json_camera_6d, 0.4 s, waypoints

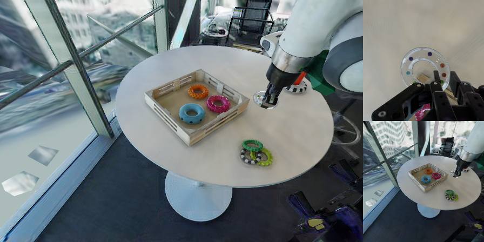R 277 -61 572, 8 50 86, -42 80 -42, 21. Camera 479, 1 -69 -73
{"arm": {"position": [0.277, -0.061, 0.572], "rotation": [0.904, 0.330, -0.273, -0.421, 0.804, -0.421], "gripper": 0.021}}

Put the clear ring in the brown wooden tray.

{"arm": {"position": [0.107, -0.091, 0.622], "rotation": [1.000, 0.028, -0.012, -0.030, 0.848, -0.529], "gripper": 0.005}}
